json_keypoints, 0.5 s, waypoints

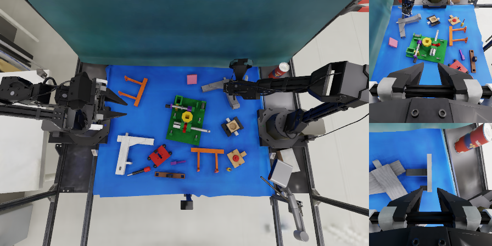R 188 -290 82, 37 -52 -77, -23 -85 46, 29. L 3 208 300, 3 -81 -58, -100 -3 -1, 28. Camera -147 15 801, 21 -2 -98, 2 -100 2
{"right": {"points": [143.3, -227.6, 174.3, 193.8, -268.9, 70.6, 182.3, -311.0, 93.5]}, "left": {"points": [-0.1, 305.7, 369.6, -20.8, 207.3, 299.8, 27.3, 208.6, 300.4]}}

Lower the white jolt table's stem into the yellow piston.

{"right": {"points": [148.2, -237.5, 159.0, 199.1, -277.9, 55.1, 187.9, -320.9, 78.4]}, "left": {"points": [-0.2, 305.8, 369.6, -21.0, 207.3, 299.8, 27.6, 208.6, 300.4]}}
